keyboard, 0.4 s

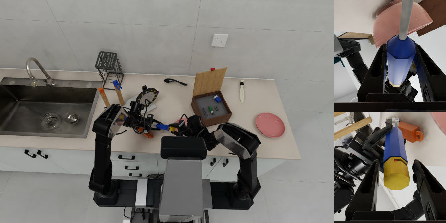R 39 911 459, -74 51 43, 27 82 -51, 39. L -29 953 497, 84 54 6, 21 -42 88, 29. Camera 1051, 1 85 53, 100 -2 0

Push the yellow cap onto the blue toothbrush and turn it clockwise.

R> d12 r10 s6 L> d1 r1 w1 x29
